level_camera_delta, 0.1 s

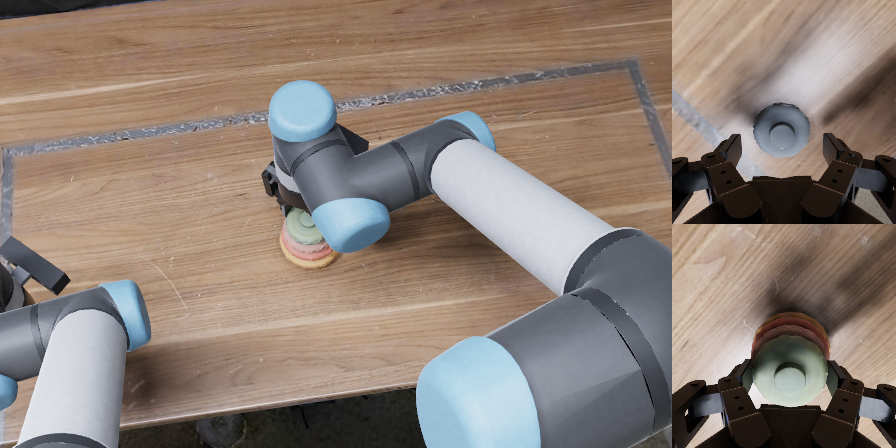R -39 1075 518, 0 100 0, 82 0 -57, 63. L -412 1098 344, 0 100 -1, 83 0 -56, 73. Camera 1146, 0 90 43, 100 0 0

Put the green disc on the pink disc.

R500502500500500500460 L500500500500500500501
